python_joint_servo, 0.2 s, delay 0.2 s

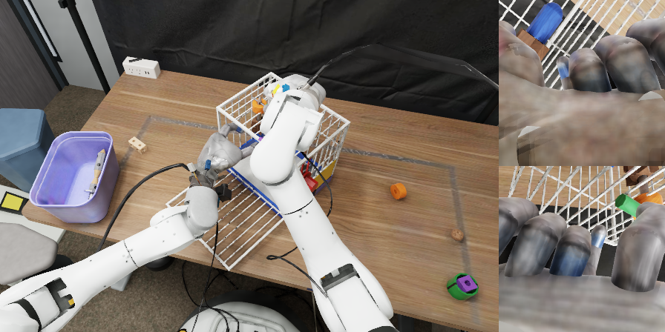R joints -21 3 -38 -102 -100 -54 74, 641 16 308, 23 39 -89, -80 60 5, 41, tips -49 -145 219, -53 -206 221, -19 -163 137, 1 -168 131, 22 -172 125. L joints 43 34 43 -110 -16 30 48, 625 90 180, 64 -67 -37, 69 71 -9, 56, tips -47 131 216, -49 207 218, -11 152 137, 10 155 132, 31 158 127. Camera 35 -43 880, 58 12 -80, 21 -98 0
right.servo_j([-0.367, 0.048, -0.666, -1.785, -1.741, -0.941, 1.298])
right.gripper.move(0.041)
right.move_thumb(-0.049, -0.145, 0.219)
right.move_index(-0.053, -0.206, 0.221)
right.move_middle(-0.019, -0.163, 0.137)
right.move_ring(0.001, -0.168, 0.131)
right.move_little(0.022, -0.172, 0.125)
left.servo_j([0.759, 0.591, 0.754, -1.927, -0.281, 0.522, 0.831])
left.gripper.move(0.056)
left.move_thumb(-0.047, 0.131, 0.216)
left.move_index(-0.049, 0.207, 0.218)
left.move_middle(-0.011, 0.152, 0.137)
left.move_ring(0.010, 0.155, 0.132)
left.move_little(0.031, 0.158, 0.127)

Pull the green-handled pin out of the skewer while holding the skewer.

right.servo_j([-0.354, 0.078, -0.655, -1.751, -1.750, -0.915, 1.303])
right.gripper.move(0.040)
left.servo_j([0.722, 0.531, 0.776, -1.842, -0.162, 0.543, 0.807])
left.gripper.move(0.059)
